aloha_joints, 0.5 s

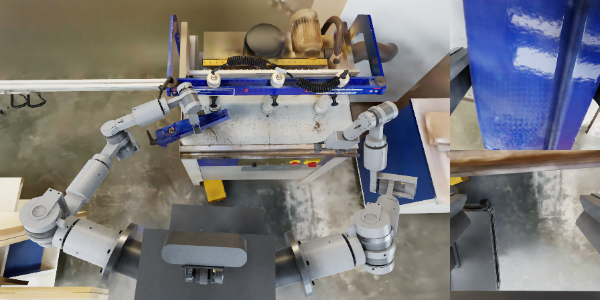R joints 130 -52 -82 -100 52 138 28, 397 -470 132, 0 1 -100, 0 -100 -1, 74. L joints 20 89 -29 -53 -61 90 8, 534 125 36, 2 -3 -100, -94 -33 -1, 72. Camera 11 -28 1279, 31 0 -95, 5 -100 2
[0.342, 1.556, -0.498, -0.925, -1.060, 1.563, 0.139, 0.97, 2.261, -0.904, -1.439, -1.747, 0.913, 2.412, 0.496, 1.00]

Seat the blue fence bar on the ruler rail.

[0.354, 1.565, -0.494, -0.916, -1.056, 1.545, 0.138, 0.42, 2.261, -0.904, -1.439, -1.747, 0.913, 2.412, 0.496, 1.00]
